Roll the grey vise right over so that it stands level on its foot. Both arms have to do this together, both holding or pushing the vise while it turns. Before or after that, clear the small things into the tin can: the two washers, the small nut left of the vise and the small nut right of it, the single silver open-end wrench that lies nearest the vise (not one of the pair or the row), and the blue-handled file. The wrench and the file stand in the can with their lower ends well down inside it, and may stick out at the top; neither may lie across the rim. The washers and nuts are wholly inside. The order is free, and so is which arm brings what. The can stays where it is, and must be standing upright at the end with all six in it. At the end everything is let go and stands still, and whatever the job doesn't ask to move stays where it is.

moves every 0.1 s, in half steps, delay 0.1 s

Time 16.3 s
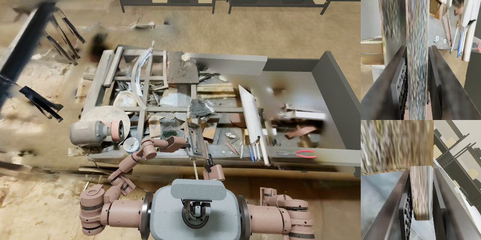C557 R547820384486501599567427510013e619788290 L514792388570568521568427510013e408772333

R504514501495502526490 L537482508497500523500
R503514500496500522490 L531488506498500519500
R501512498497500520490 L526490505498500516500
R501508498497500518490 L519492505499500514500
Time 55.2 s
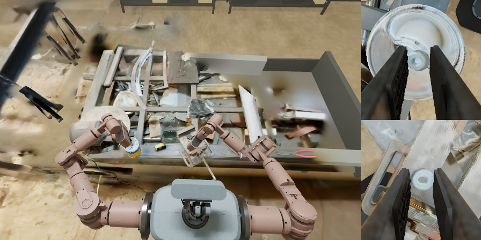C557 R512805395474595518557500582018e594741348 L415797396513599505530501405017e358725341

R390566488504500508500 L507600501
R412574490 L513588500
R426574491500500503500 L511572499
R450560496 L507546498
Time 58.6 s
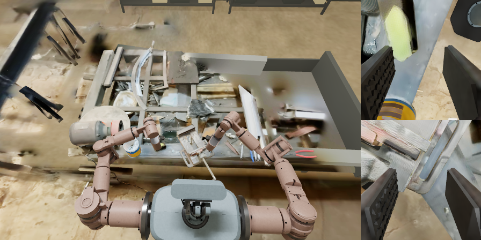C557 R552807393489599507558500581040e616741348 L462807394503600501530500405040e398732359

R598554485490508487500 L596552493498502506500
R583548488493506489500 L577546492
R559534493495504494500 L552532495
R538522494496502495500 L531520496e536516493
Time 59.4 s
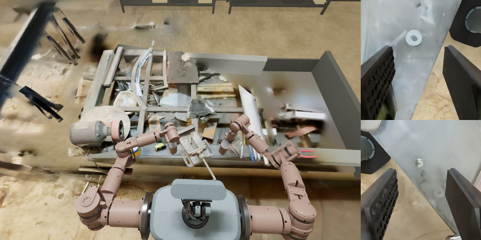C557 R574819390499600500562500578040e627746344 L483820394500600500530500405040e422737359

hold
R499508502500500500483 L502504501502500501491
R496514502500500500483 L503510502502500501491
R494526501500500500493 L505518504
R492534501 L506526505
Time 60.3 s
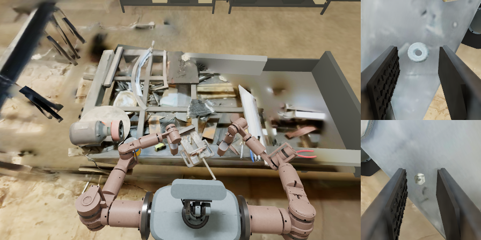C557 R573828390499600500562500578024e624749343 L484827395499600501530501405032e425740358

R500506500 L500514500
L501508498
R500500500500500500482 L501504498500500500480
R500500500500500500482 L500502500500500500480
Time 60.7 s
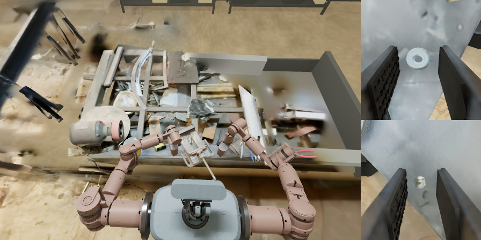C557 R573829391499600500562500578018e624750342 L485830395499600500529501404026e426741357

R500500500500500500495 L500502503500498500492
L498500503500498500494
L498496499500500500494
L499500502500500500494
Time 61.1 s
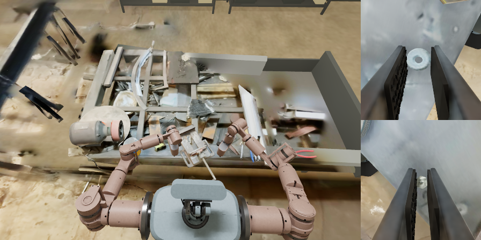C557 R573829390499600500562500578008e624750342 L485830395499600500529500404019e427741357

L500500500500500500504
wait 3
R500488500 L500490500
R500476500 L500478500
R483456502500498503500 L496456499
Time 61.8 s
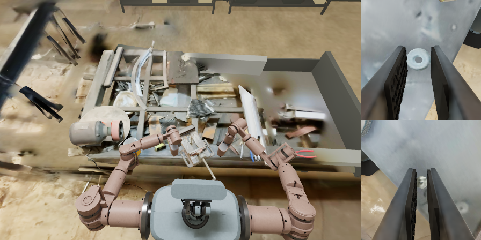C557 R573829390500600500562501578008e624749343 L485829394499600500529500404019e426740358

R468440506504498505500 L492438501
R441428510507496508500 L468430503501500498500
R419422513509494512500 L446426504501500496500
R396428513512494514500 L416432504502500494500
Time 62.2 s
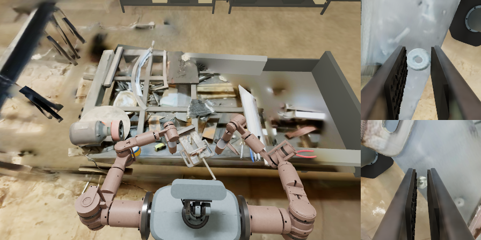C557 R564816391495600502561501580008e621746345 L481816394500600500529500404019e418736360

R382438512512492514500 L394438504503498492500
R371456509511494516500 L378444504503498490500
R367470508511496516500e420506499 L374448503503498490500
R364486503511496516500e415514492 L371450504503498492500
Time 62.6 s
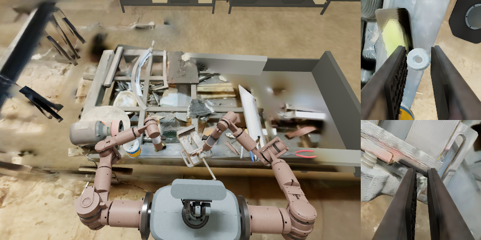C557 R540804394484598511558500582008e609743348 L459803394507600502529500404019e395733358

R358494501511498516500 L372448502503498492500
R366514497509500515500 L371454504503496492500
R370526495507500513500 L371462504502496494500e408498446
R382550492505498509500 L382486505e428506449
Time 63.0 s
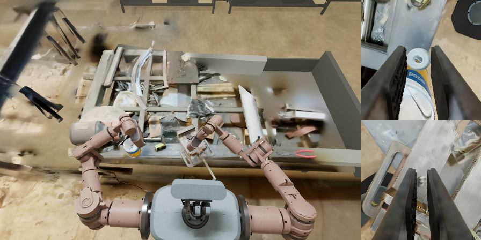C557 R512804395474595518557500582008e592745345 L433793395512599504529500404019e371730350

R391566491505498506500 L395506505500498497500
R413574491 L428540502
R429572493502500504500 L456566504
R452558496 L485588503
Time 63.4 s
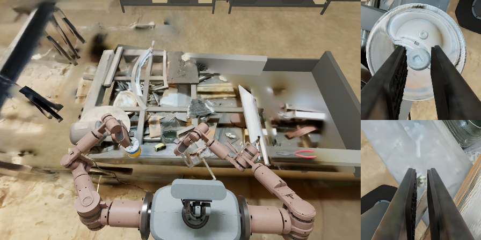C557 R491818395469593521557500582008e576746340 L415797396514599505529500404019e360732341

R470546500 L506600502
R482528501 L511586499
R492516501 L511570499
R497506500500500500512 L507544501
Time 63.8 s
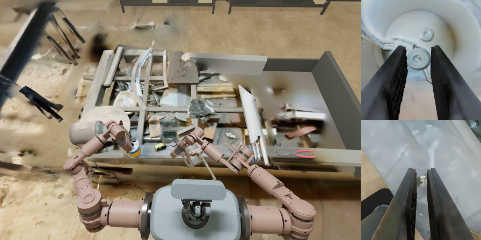C557 R486827395469593521557500582008e570745337 L415815397514599504530500405019e361739338

R498502499500500500512 L504526498
R500500500500500500505 L501510498500500500514
L501502498500500500509
hold
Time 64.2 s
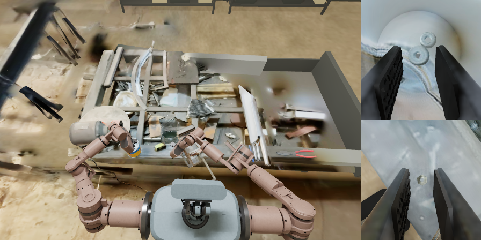C557 R486827395469593521557500582019e569745337 L416820397514599504530500405028e362742337

hold
hold
hold
hold
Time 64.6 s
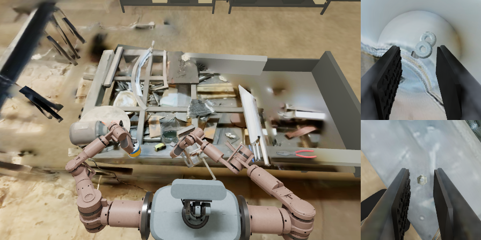C557 R486827395469593521557500582019e569745337 L416820397514599504530500405028e362741337

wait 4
R506488499 L497486500
R511476496 L496470499
R529454495 L490438497
R548436497498498499500 L485412496
R573426504498498496521 L496398499
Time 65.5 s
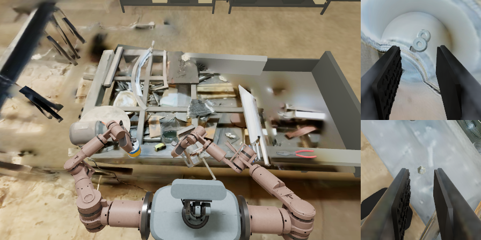C557 R489820393468593520557501582019e575747339 L415811395514599503529499404028e361738338

R588420507498500493521 L507396498
R602434508496502492506 L542422497
R614450507495502491500 L571452497
R625474506493500489500 L601492497500502503512
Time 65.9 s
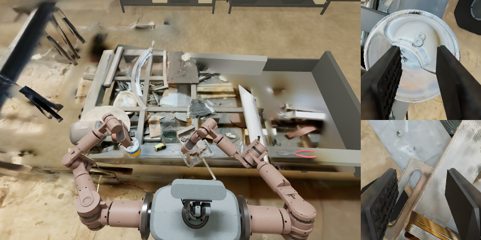C557 R508806393473595517556501583040e589745344 L419793395514599504531499405028e363731343

R629488504491500488500 L621522497498502506512
R634498500490506487500 L628544498497504508500e611528553
R634504500490510487500 L627554500497504510500e621532546
R635514498490524487500 L631558498497504510500
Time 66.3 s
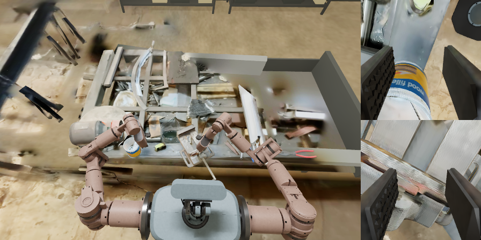C557 R535804393482598511558502581040e605745347 L443798395509600503531500405039e381734353

R632518496490538490500 L628560495497502510500
R630526495491552495500 L620560495497502510500
R632532493491562495500 L615558495497502508500
R633536492491566495500 L594552497498502506500
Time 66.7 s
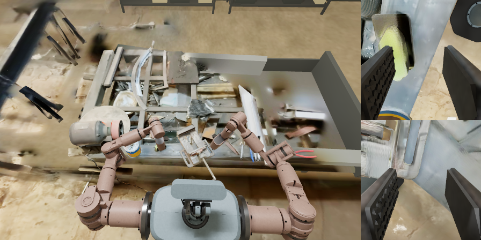C557 R562807393490599509581503558040e621747344 L468811395502600501530500405039e406737359

R630536492491568495500e562536459 L576546496
R630536492491568495500e556532460 L551530496
R627536490490568497500 L529520495
R611532490491558498500 L514510498
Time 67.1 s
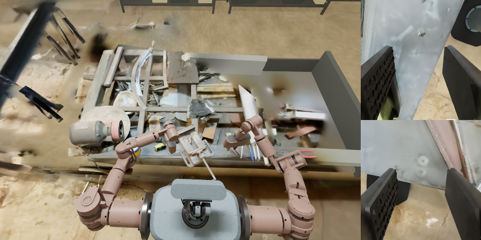C557 R588814391496600505599503510040e634753337 L482819395500600500530500405039e422739359

R597526492492550497500 L504502498
R571518494495534496500
R544512496497522498500
R520506498498510499500
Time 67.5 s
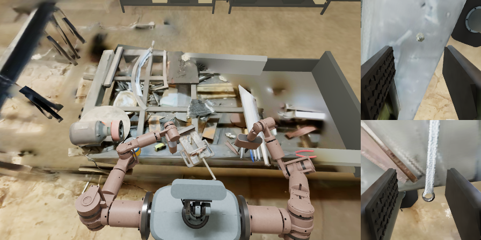C557 R606819390499600501597501478040e642755332 L482820395499600500530500405039e423739358

R506502499
hold
hold
R500508503500502500483 L502506501499500502483
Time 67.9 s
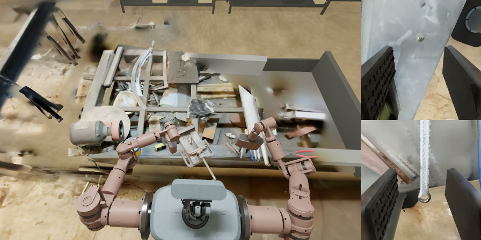C557 R607819390499600501597501475040e643755332 L482820395499600500530500405039e424739358

R504514505500502500483 L506514502499500502483
R505526506500500500493 L510526500500500500494
R505536509 L511534499
R504536508 L508536499
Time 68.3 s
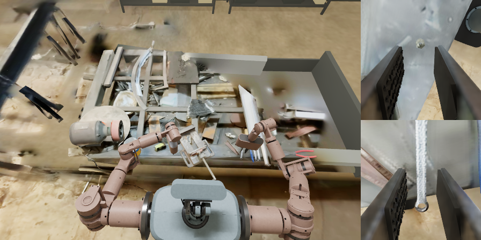C557 R609823391500600501597501474024e642756331 L484823395499600500530500405024e426740358

R504534505 L508534499
R500524503 L506522499
R500514500 L503512500
R500506500500502500476 L500506500500500500482
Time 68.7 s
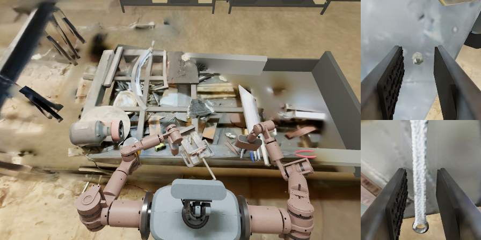C557 R609829393500600501597501474024e641757331 L485829395499600500530500405024e428742356

R500502500500502500476 L498502499500500500482
R500500500500500500490 L500500500500500500495
R498500499500500500490
R498500499500500500490
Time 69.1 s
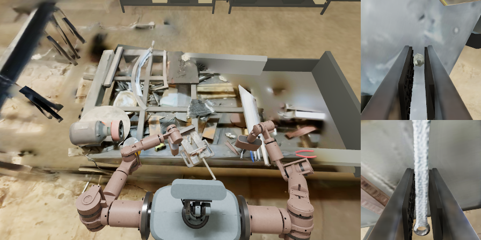C557 R609829393500600501596501474011e641758331 L485830395499600500530500405008e428742356

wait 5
R500488500 L501488498
R499476502 L500478500
R482460504502490501490 L494458501
R465446503502482501490 L490438500
R437440507504466501490 L468428503502500497500
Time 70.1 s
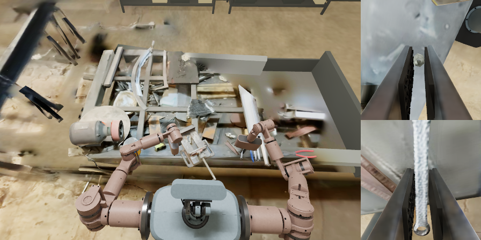C557 R607825392500600500597501477011e640756332 L485824394499600499529500404008e426741357

R410438509507454501490 L446424504
R386442510509444502490 L412434505502500494500
R372450512509438502490 L394442504502498491500
R366454510512440504490 L379446503503498490500
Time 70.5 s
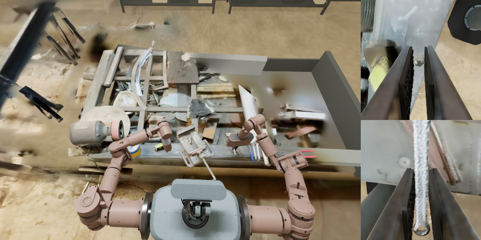C557 R587813393498600505599501514011e632752339 L472809394503600500529500404008e410737359

R361456509512444507490 L371448504505498491500
R361462509514448511490 L371450504503498492500
R361466509516450512490e432498513 L372450502502498491500
R364466506516450512490e430498509 L371456504503498492500
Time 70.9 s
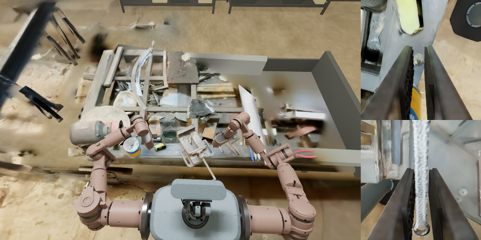C557 R559805395489599512584503553011e619748344 L447798394510599503529500404008e384735354

R360466505515450514490 L368462504502496494500
R364476506516452515490 L381484504
R364484506515454517490 L392504505e438508452
R365500504512456517490 L426540504e463526459
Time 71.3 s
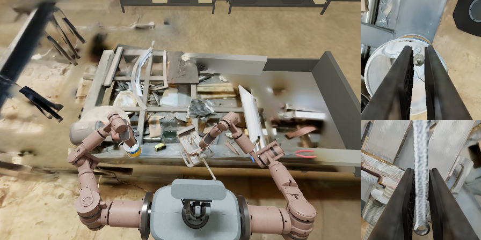C557 R531799397473595517559502581011e605747346 L422792395514599504529500404008e366733345

R365514504511456519490 L455568506
R380524501508462519490 L485588503
R396530500507468518490 L506600502
R429524501503478512490 L511586499
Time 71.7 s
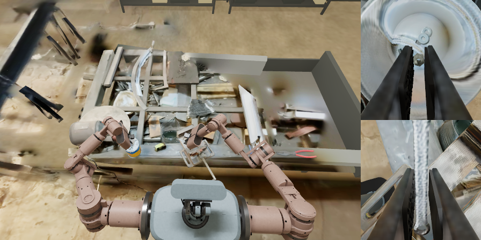C557 R505802398457589514530500595011e594747345 L414806397514599504530500405008e362739339

R453514499501488508490 L510570497
R476506499499494504490 L506544499
R493500499 L504526498
L503512500501500498520
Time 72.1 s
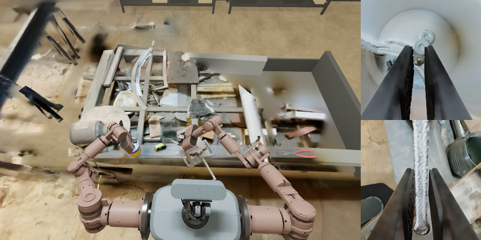C557 R496805398451587510522501598010e588747344 L415819396513599504530499405008e364744337

L500504500501500498520
L500500500500500500507
hold
hold
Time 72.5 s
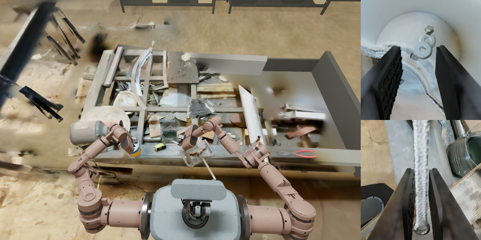C557 R496805398451587510522501598010e588747344 L416820396514599504530500405027e364745337

hold
hold
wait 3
L500486500
L498472499
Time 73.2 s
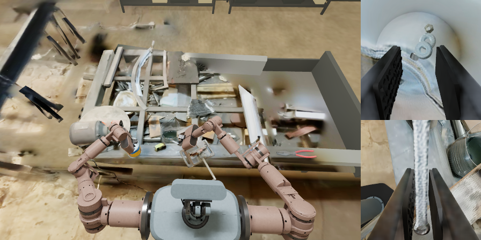C557 R496805398451587510521501598010e588747344 L416820396514599504530500405027e364745337

L500444500
L499420502
L509402505501504498500
L519394505501506496500
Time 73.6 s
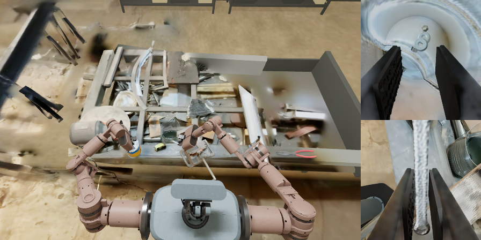C557 R496805398451587510521501598010e588747344 L416807396514599503529499404027e364740339

L548412507502512491500
L571434507504516488500
L599462509503522482500
L619486509503528477500
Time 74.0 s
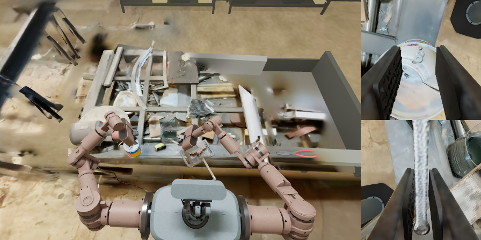C557 R496805398451587510521501598010e588747344 L427791397521598503521499402027e367734345

L629500509501530476517
L631506508500528474517
L632508509499528472505e574528525
L629510509498528473500e582526525
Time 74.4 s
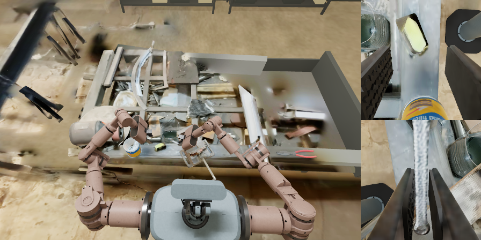C557 R496805398451587510521501598010e588747344 L453790400539592498498499400044e379737351

L616510507496524476500
L599506506497520478500
L568504504498512486500
L544502501499508492500
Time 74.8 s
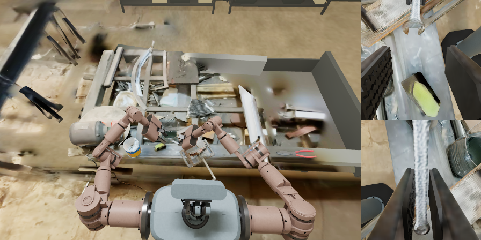C557 R496805398451587510521501598010e588747344 L475793401553584489481499402044e393740355

L523502500499504494500
L508500499
hold
hold
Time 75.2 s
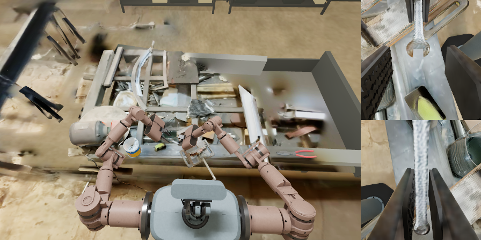C557 R496805398451587510521501598010e588747344 L479793402555582487478499402044e396741356

hold
L506504499
L512510497
L519518495
L526526492
L526530492
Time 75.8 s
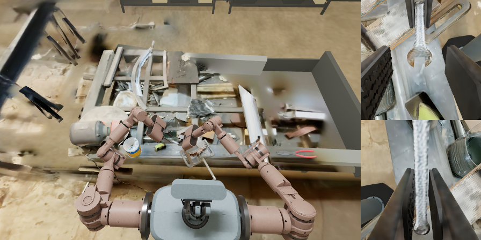C557 R496805398451587510521501598010e588747344 L483795401556582487478500402044e398742356

L523530493
L516522495499500502486
L511514496499500502486
L506506499500502500465
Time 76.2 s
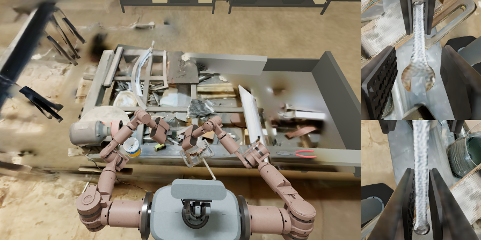C557 R496805398451587510521501598010e588747344 L487800400555582487478499402034e400744355

L501502498500500500469
L500500500500500500478
L499500502502500501478
L501500498500500500478
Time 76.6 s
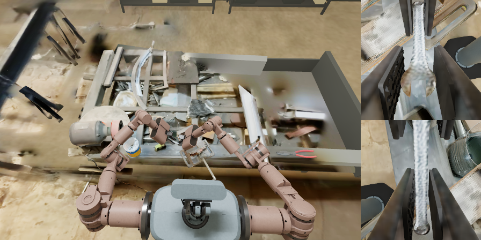C557 R496805398451587510521501598010e588747344 L487801400555582487478499402023e401744355

hold
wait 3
R501500498500500500520
R501498498500500500520
R508488499501502498509
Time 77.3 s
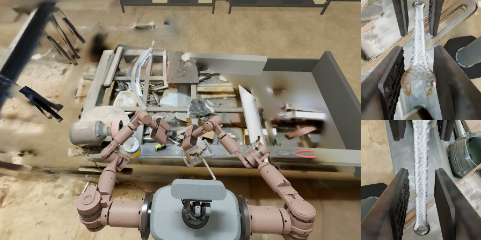C557 R496805398451587510521501598025e589747344 L487801400555583487478499402023e401744355

R517478498
R541470496498510496500 L494494501
R564468496496518492500 L492488501
R592474498495528484510 L474470500
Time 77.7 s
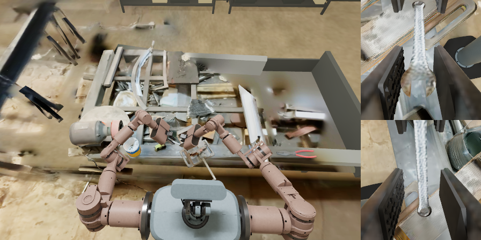C557 R501800397453588511527502596029e593747345 L487801400555583487478499402023e400744355

R614482500493538479510 L458452503
R627496500492542478500 L429442503504498505490
R632508499488546480500 L408436502503496510490
R632520496486546482500 L387446499503492515490
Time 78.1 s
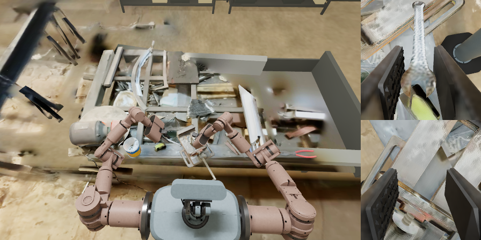C557 R525798396470594516555503584039e603747346 L476791399553584487479499402023e393740355

R632526496487546485500 L378456497504490518490
R632528496487546487500 L371466496504490521490
R633532494485546486500 L368470494504488524490
R633532492484544488500 L368470491504488524490
